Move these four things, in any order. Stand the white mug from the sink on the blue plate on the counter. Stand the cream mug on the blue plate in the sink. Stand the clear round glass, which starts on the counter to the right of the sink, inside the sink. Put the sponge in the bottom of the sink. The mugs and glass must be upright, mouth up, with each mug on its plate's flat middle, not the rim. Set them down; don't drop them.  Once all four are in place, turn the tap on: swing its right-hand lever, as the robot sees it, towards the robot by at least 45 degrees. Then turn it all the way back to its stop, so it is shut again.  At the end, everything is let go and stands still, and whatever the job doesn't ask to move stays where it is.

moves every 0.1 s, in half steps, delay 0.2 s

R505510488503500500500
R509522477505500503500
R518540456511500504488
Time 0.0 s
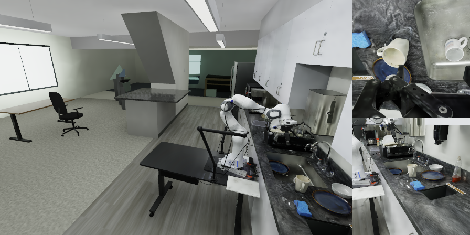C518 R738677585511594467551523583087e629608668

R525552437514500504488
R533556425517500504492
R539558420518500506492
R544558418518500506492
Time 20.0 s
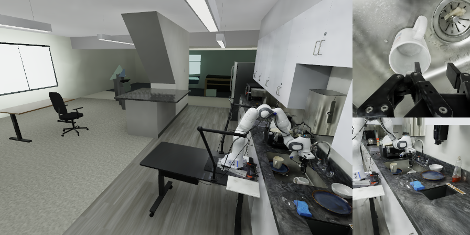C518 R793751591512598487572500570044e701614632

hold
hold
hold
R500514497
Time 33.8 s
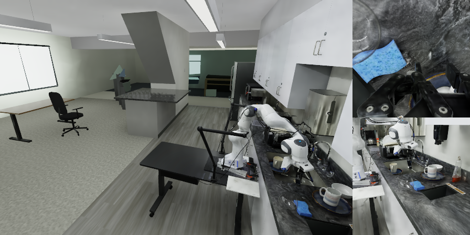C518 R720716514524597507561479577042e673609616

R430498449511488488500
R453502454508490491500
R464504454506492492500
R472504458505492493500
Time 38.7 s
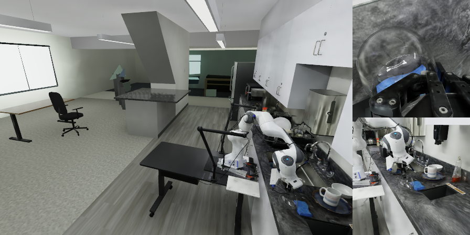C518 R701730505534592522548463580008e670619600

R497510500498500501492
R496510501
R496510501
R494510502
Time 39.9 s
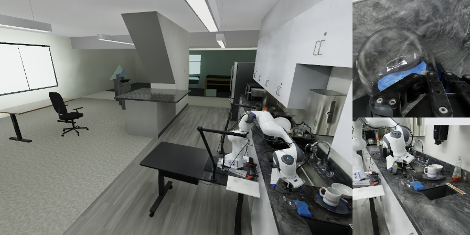C518 R702727504534592520548465581008e670618601

R495466510505500503492
R493470511505500503492
R493470511505500503492
R495472507505502503492
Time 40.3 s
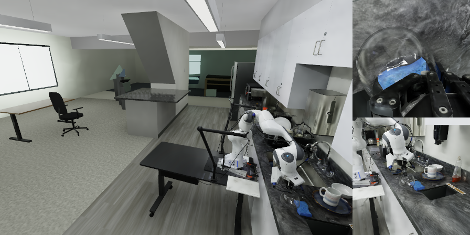C518 R702725504534592519547465581008e670617602

R494478502
R496488498
R497498497
R499504498
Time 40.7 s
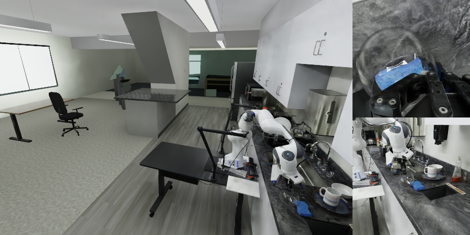C518 R702721505534592521548464580008e670616603

R499506498
R500506497
R500506497
R500506497
R500506497
R500504497
hold
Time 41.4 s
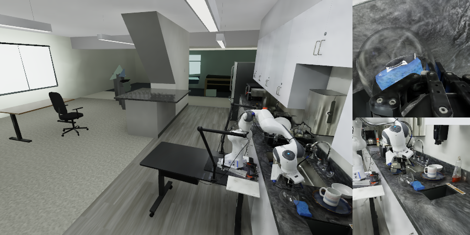C518 R701721505533592521549464580008e670616603

hold
R502498496
hold
hold
hold
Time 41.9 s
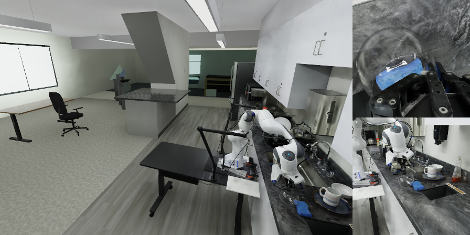C518 R701721505533592521549464580008e670616603

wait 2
R504502517
R507502533
R516502562
R521502590
R525498604
R527492616
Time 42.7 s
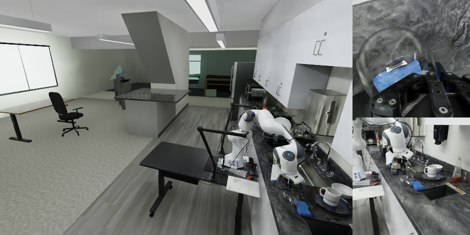C518 R702723509533592523548463579008e670615605

R526490620
R524492621494502500492
R524494621494502500492
R526496620494502500492
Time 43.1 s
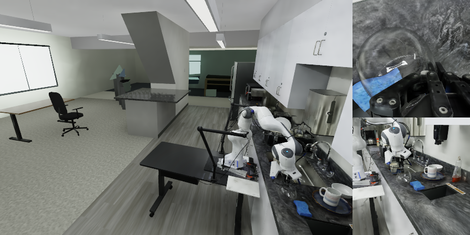C518 R707723522533591524547462580008e669610613

R526496617494504500492
R530496616494504500492
R533496616494504500492
R535496612494504500492
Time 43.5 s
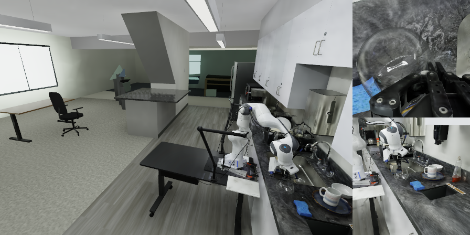C518 R711723536532591524547462580008e667605623

R539496611494504500492
R542496609493506498492
R544496604495506497492
R548496603495506497492
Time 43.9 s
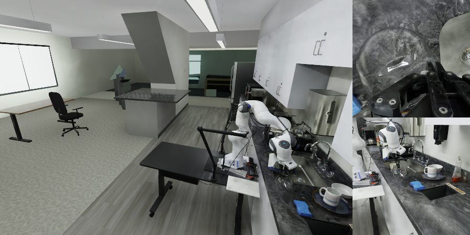C518 R717723550531592524547463580008e666602633

R551496601496506495492
R555498595496506495492
R559498591496506495492
R561498587495506497492
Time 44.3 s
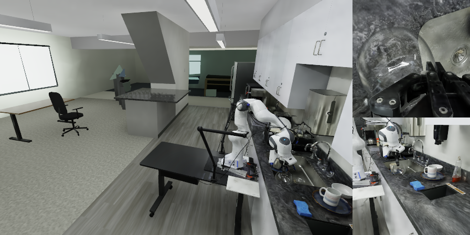C518 R725723562531592524547463581008e664601640

R561498585495506497492
R563500583496506495492
R561502582496506495492
R560504577496508495492
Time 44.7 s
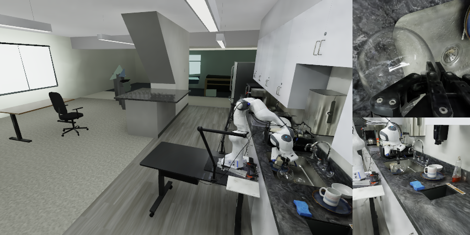C518 R736723573530592524546464581008e664600645

R556520576496508495492
R554532573496506495492
R548542569496506495492
R538560560496506498492
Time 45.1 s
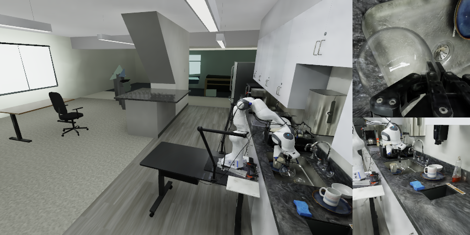C518 R746724583532592523546464581008e665600647

R530578551497506500492
R523588543499506498492
R515598537
R509602529
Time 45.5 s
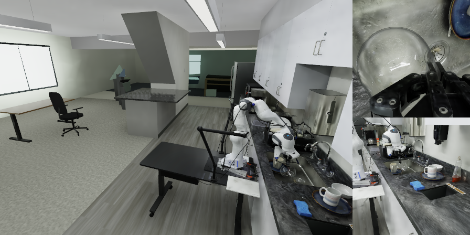C518 R753733592532592523547464580008e669601645

R504602523
R501602520
R500596518
R502584514
